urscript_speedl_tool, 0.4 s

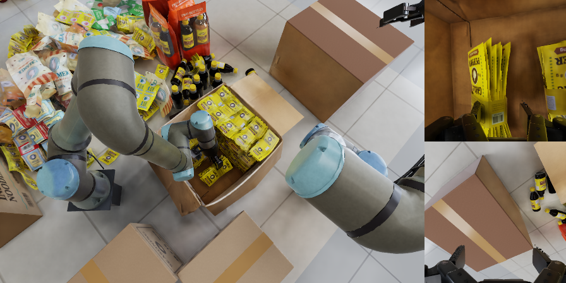R 527 501 558, -3 87 49, -100 -1 -5, 88. L 7 1044 292, 17 95 -27, -55 32 77, 53. Camera 1120, -1 93 36, 100 1 0

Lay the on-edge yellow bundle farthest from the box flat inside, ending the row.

speedl(in_tool([0.000, 0.000, 0.000, 0.00, 0.00, 0.00]), a=5) # right
rq_move(0) # right
speedl(in_tool([0.002, 0.024, -0.016, -0.24, 0.00, -0.01]), a=5) # left
rq_move(104) # left
